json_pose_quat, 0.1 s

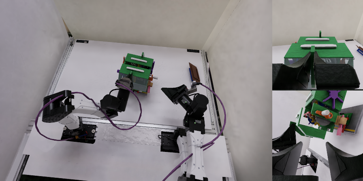R 215 -186 244, 78 61 -10, 20 -40 -90, 56. L 262 11 291, 94 -16 30, -17 -99 1, 8. Camera -161 -50 922, 47 3 -88, 10 -99 2
{"right": {"position": [0.215, -0.186, 0.244], "rotation": [0.522, -0.722, 0.168, -0.422], "gripper": 0.056}, "left": {"position": [0.262, 0.011, 0.291], "rotation": [0.069, 0.592, -0.047, 0.802], "gripper": 0.008}}

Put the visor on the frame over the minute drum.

{"left": {"position": [0.267, 0.007, 0.278], "rotation": [0.063, 0.601, -0.049, 0.795], "gripper": 0.000}}
